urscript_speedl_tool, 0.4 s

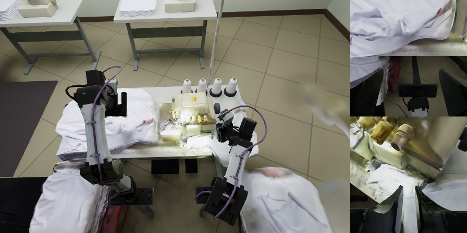R 184 816 472, -52 42 74, 83 4 56, 18. L -283 665 472, -1 87 49, 100 0 2, 87. Camera 970, -2 82 57, 100 2 0

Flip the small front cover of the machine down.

speedl(in_tool([-0.116, 0.009, 0.096, 0.29, 0.48, -0.08]), a=5) # right
rq_move(255) # right
speedl(in_tool([0.000, 0.000, 0.000, 0.00, 0.00, 0.00]), a=5) # left
rq_move(0) # left
